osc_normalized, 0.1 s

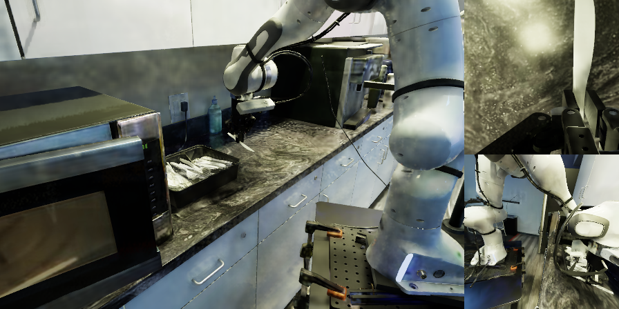R 499 -382 117, 7 -8 -99, 71 71 -1, 13. Camera 233 617 509, 26 -88 -40, -96 -28 -1

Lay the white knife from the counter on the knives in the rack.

[0.055, 0.052, 0.001, 0.000, -0.002, 0.046, 1.00]
